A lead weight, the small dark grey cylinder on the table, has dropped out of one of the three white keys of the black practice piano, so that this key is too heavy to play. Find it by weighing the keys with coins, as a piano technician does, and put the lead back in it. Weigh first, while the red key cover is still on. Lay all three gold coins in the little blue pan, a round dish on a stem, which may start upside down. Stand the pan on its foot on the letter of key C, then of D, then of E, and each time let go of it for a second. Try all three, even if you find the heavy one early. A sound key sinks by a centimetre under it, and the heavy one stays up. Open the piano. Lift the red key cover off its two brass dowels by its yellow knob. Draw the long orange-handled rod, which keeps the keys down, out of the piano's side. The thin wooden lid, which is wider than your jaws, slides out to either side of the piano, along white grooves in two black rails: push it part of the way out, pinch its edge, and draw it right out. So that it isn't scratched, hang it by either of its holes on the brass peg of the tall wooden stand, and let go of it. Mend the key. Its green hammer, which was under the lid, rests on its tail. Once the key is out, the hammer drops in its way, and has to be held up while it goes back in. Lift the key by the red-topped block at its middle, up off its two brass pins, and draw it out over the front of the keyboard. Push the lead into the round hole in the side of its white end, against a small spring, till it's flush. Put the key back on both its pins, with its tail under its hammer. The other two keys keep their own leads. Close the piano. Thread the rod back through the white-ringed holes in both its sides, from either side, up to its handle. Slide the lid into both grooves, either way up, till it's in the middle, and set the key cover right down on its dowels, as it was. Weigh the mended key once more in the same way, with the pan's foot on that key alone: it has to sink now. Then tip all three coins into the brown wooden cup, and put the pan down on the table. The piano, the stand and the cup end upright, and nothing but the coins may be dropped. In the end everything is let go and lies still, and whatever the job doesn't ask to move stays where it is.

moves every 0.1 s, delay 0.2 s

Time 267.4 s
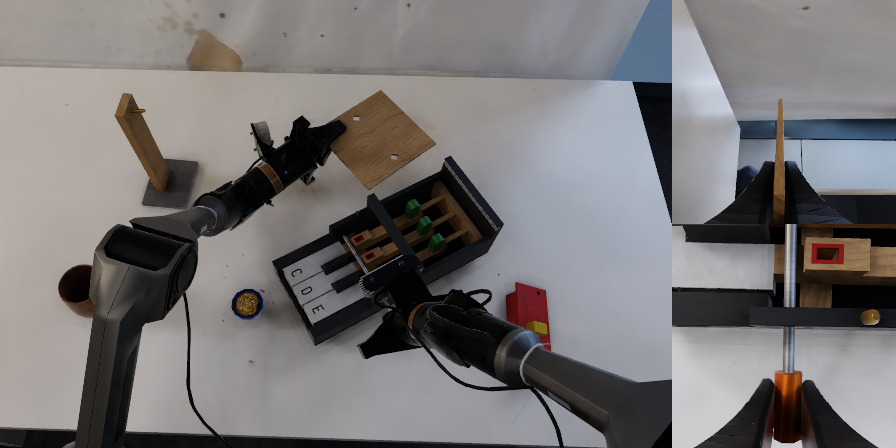C563 R519705316482593532587500548014 L498692396576499565499400499004

R497500505
R497500505
R496499506
R495499508
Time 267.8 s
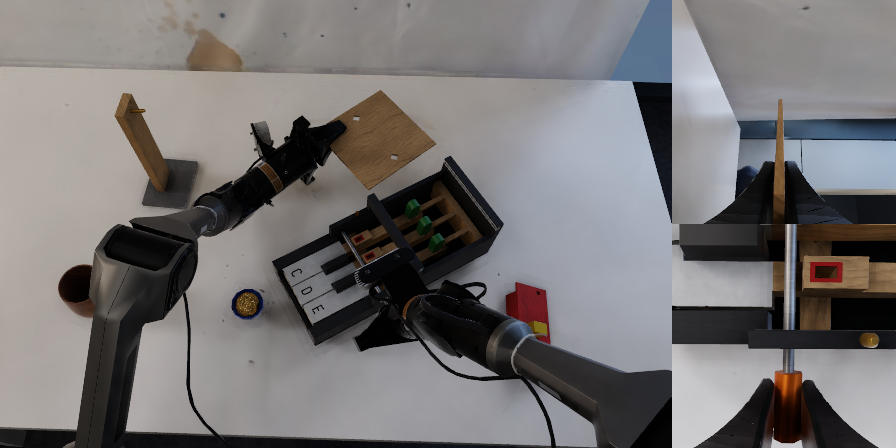C563 R517705317483594531588500548014 L498692396576499565499400499004

R495498509
R494497510501500501500
R495498508
R496497507
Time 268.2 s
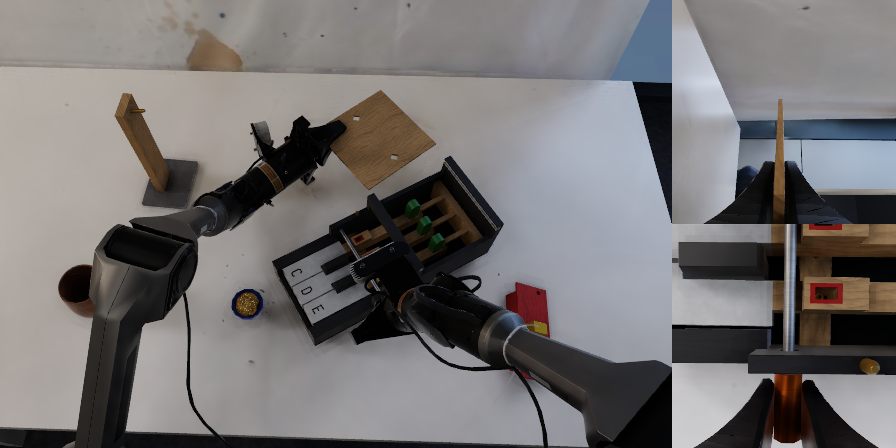C563 R516705320484594531588500548014 L498692396576499565499400499004

R496497507
R496497507
R496497506
R496497506502500502500
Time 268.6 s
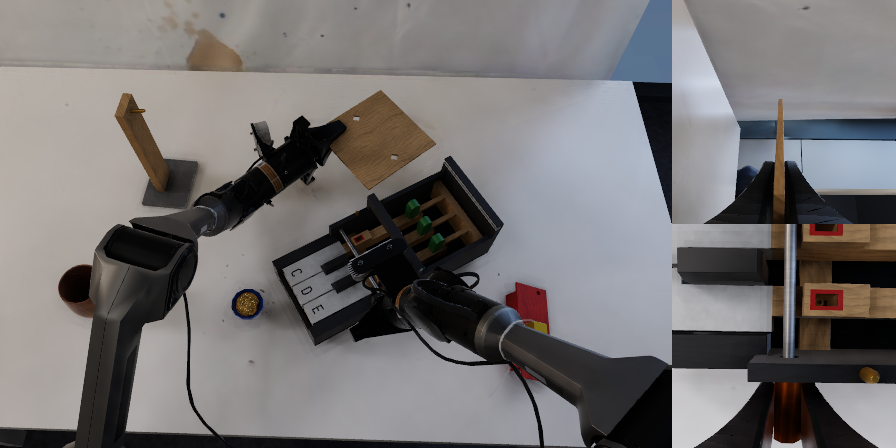C563 R516706320484594529588500548014 L498692396576499565499400499004

R496497506502500502514
R496497506502500502514
R497497505502500502509
R498498503
